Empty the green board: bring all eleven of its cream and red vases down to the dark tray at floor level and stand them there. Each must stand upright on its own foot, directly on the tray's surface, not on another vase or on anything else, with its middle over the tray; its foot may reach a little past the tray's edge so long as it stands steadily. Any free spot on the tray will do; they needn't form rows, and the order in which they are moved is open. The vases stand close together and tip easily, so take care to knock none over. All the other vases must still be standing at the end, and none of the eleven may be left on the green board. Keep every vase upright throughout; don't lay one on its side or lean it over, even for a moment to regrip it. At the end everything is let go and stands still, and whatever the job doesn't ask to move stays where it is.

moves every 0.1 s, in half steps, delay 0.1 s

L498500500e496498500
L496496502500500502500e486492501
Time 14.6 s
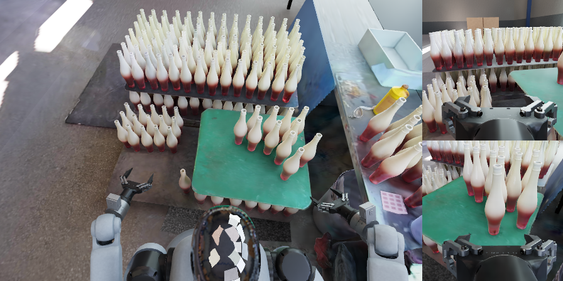C555 R621741350471556577593498536102e615705205 L427745378526528592596502473102e416756224

L490492505500502506500e470482502
L485486509501504510500e456472505
L481482511499504512500e444462508
L479478515499504512500e435450510
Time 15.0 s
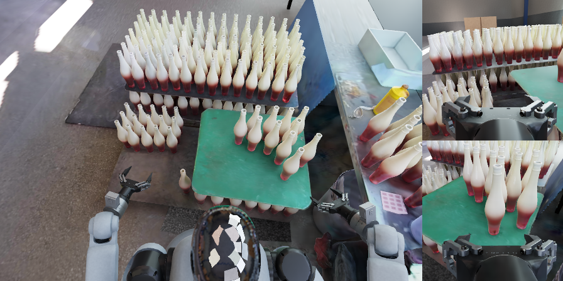C555 R621741350471556577593498536102e615705205 L425743380526529592595506471102e410752225

L481472521501504514500e425438515
L486466527501506516500e419430523
L496460532501510516500e418420535
L505452540503512516500e417412545
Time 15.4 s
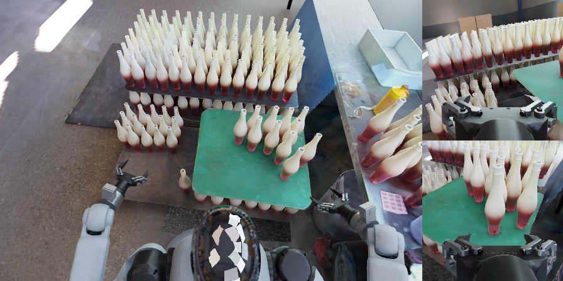C555 R621741350471556577593498536102e615705205 L423736384528532591593515466102e395739229

L517450545503512516500e419404557
L533448550503514516500e424398571
L554446555503516516500e431394585
L572446558503518514500e440394598
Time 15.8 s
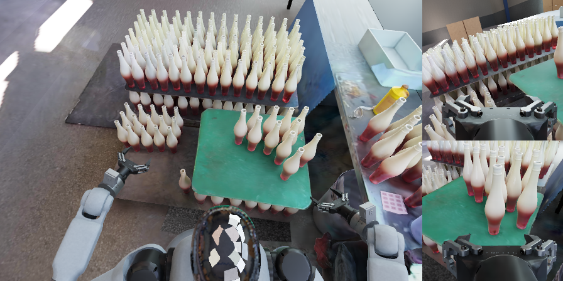C555 R621741350471556577593498536102e615705205 L429726394533533589587525458102e379719242

L592446558503522510500e453394609
L610450557500522506500e468398620
L628458552500522504500e482404629
L649464543500526502500e499410636
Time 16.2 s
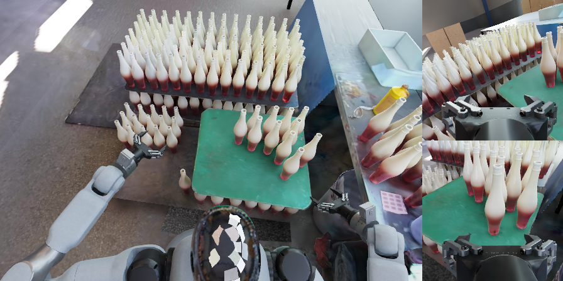C555 R621741350471556577593498536102e615705205 L449715405544534583579530446102e370698265

L664474534498526500500e513420639
L672480525496526498500e529430642
L681486511496526494500e541444640
L682492498494524492500e553454635
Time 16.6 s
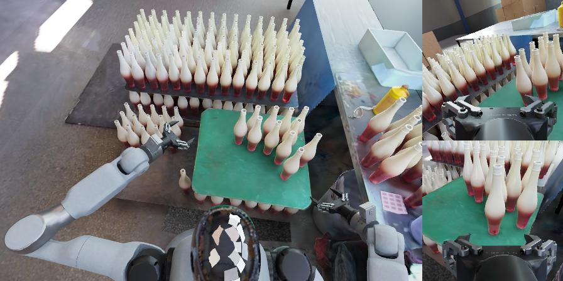C555 R621741350471556577593498536102e615705205 L484710411559535573567528432102e374682293

L685500482491524491500e562464628
L680502471489524491500e570474620
L670508459487522491500e575486609
L659506454487520489500e576494597
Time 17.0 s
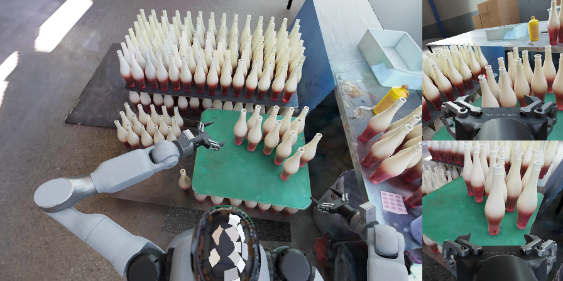C555 R621741350471556577593498536102e615705205 L521710407572535559557519420102e386675319

L649508446487518489500e578498587
L631506446487514491500e573502574
L613506447488514493500e566506562
L595504452490512493500e557508548
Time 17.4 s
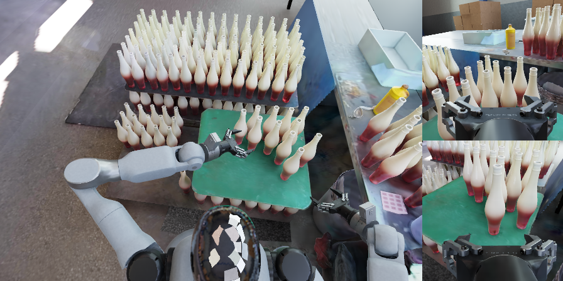C555 R621741350471556577593498536102e615705205 L550712396581535546547507412102e401675335

L574502461492508493500e546508537
L552502469494506494500e534506526
L529500482496504498500e519504515
L512498495e508502505
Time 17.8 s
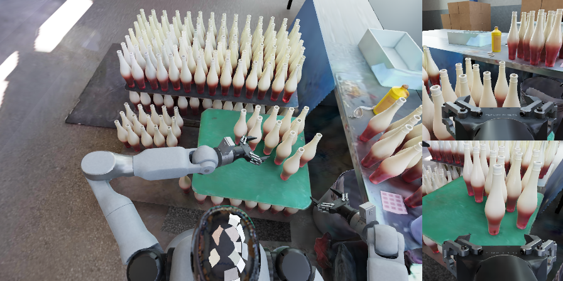C555 R621741350471556577593498536102e615705205 L563713388585534539542500409102e410676342

L502498502
hold
hold
hold
L522502503500502500460
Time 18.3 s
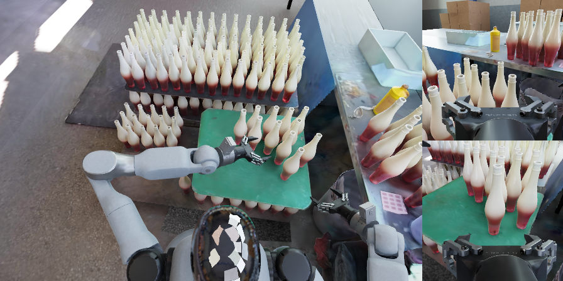C555 R621741350471556577593498536102e615705205 L564713388585535539542500409102e411676343

L542504503500506500460
L556504502500510498469
L559504508500510498488
L561504508500510500500
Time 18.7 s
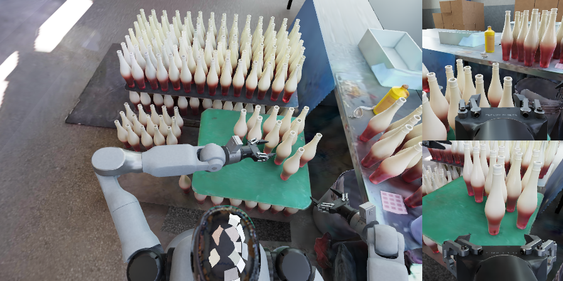C555 R621741350471556577593498536102e615705205 L573714388587535534537499407063e418677347

L559504508500510500500
L559504510500512500500
L557506510500510500500
L533504510
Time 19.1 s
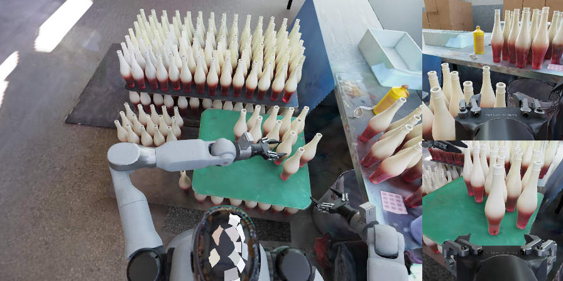C555 R621741350471556577593498536102e615705205 L585715388590535527529499404062e428677352

L528504506502504500500
L530502504502506500500
L532504504500506500500
L524504506
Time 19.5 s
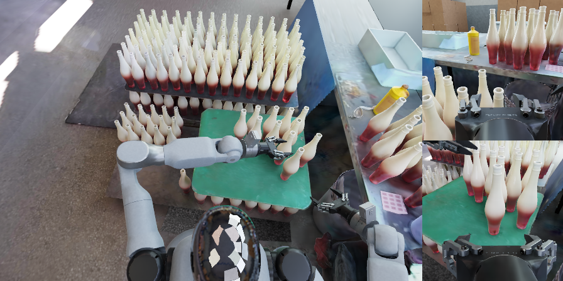C555 R621741350471556577593498536102e615705205 L592715389591534523525499403062e434678354

L518506505500504500500
L516504503
L514504505
L514504501e512514505
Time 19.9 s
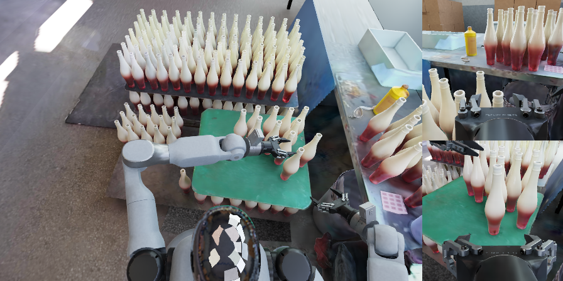C555 R621741350471556577593498536102e615705205 L596716389592534521523499403062e438679355

L514504501500502500500e512516505
L514500503
L508498501
hold
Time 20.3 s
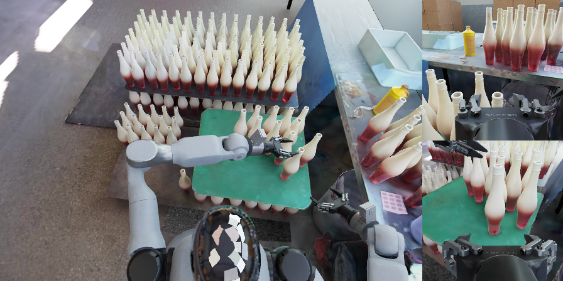C555 R621741350471556577593498536102e615705205 L598716390592534520522499402062e440680356

hold
hold
L514512501
L528526504
L536538506
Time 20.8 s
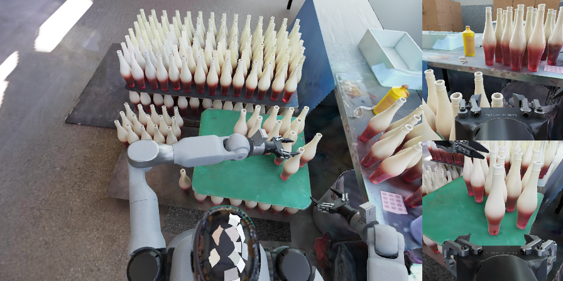C555 R621741350471556577593498536102e615705205 L599717390592534520522499402062e441681356

L537542510
L535542510
L535540510
L527532510e528530504
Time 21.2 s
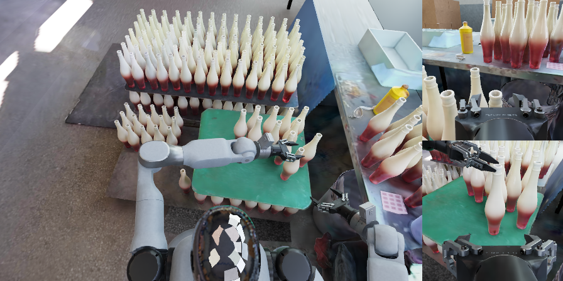C555 R621741350471556577593498536102e615705205 L608725390592534520521499402062e450685358

L521524509e522526503
L510510507500500500460
L504502504500500500460
L500500502500500500460
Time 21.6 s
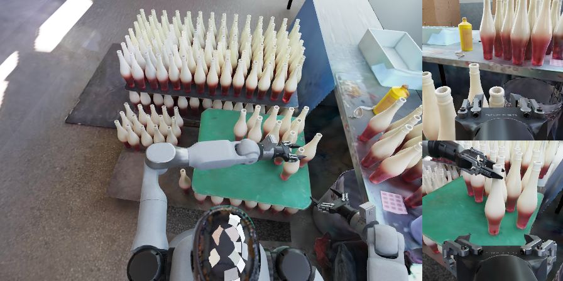C555 R621741350471556577593498536102e615705205 L611729392592534520521499402042e454689358

L500500500500500500468
L500500500500500500474
L500500500500500500474
L500500500500500500474
